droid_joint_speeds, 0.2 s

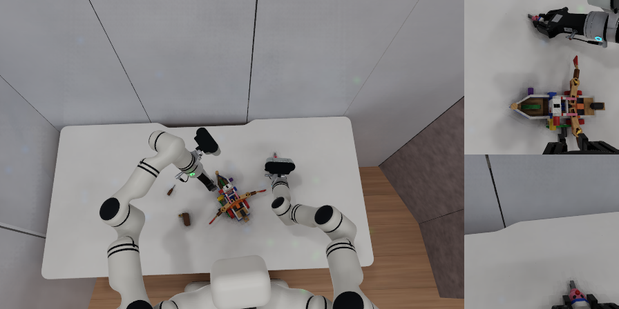R joints 64 109 -5 45 10 -39 -49, 520 -163 19, 73 -6 -69, -9 -100 0, 24. L joints -70 -91 -66 -47 -85 87 -153, 388 80 180, -10 -32 -94, -83 -49 25, 21. Camera 68 22 1350, 34 -1 -94, -3 -100 0

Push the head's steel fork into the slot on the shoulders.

[0.02, -0.07, 0.01, 0.12, 0.01, -0.05, 0.00, 0.87, 0.09, 0.01, -0.03, 0.01, -0.07, 0.01, 0.08, 0.65]
